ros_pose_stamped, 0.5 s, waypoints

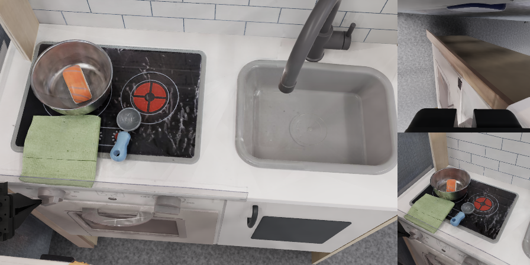R 241 137 8, 44 -9 -89, 90 5 43, 0. Camera 84 -128 675, 40 3 -91, 7 -100 0
pose: {position: {x: 0.2414, y: 0.1365, z: 0.0085}, orientation: {x: 0.680, y: 0.697, z: 0.122, w: 0.194}}
gripper: {position: 0.0000}

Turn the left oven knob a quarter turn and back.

pose: {position: {x: 0.2378, y: 0.1227, z: 0.0034}, orientation: {x: 0.677, y: 0.701, z: 0.113, w: 0.193}}
